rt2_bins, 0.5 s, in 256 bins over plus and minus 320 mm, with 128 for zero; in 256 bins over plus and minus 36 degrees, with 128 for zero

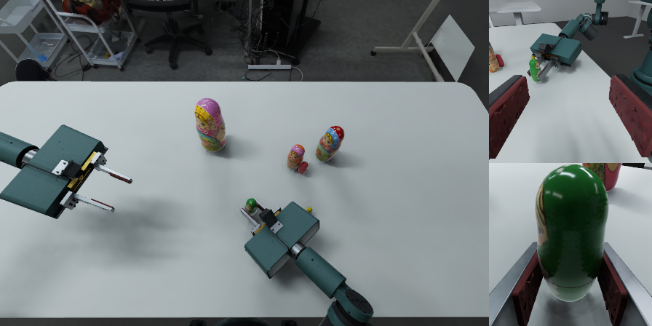R 524 -18 34, 71 62 -34, 66 -75 0, 30. L 508 237 183, -31 -92 -26, -95 32 0, 50. Base. Head 0 62. Camera 352 0 589, 47 0 -88, 0 -100 0

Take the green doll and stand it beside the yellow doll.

0 128 128 123 128 128 128 101 128 128 128 128 128 128 110 128 128 128 128 128
